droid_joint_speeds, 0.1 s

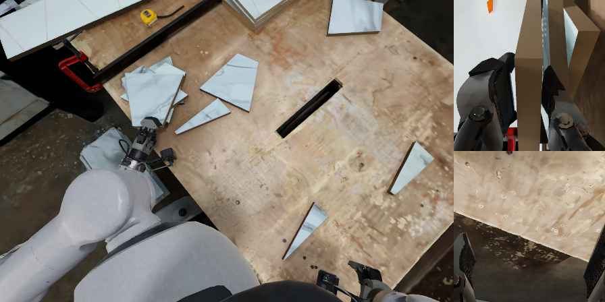R joints -92 87 97 -125 -40 -40 -14, 317 -237 151, 6 -8 -100, 79 61 -1, 95. L joints 161 -95 -111 -126 152 39 -7, 121 482 69, 82 57 -1, -1 -1 -100, 18. Camera 167 119 755, 14 19 -97, 82 -58 0

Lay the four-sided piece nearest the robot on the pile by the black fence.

[0.00, 0.00, 0.00, 0.00, 0.00, 0.00, 0.00, 0.21, 0.02, -0.02, -0.02, -0.07, 0.00, -0.10, -0.02, 0.74]
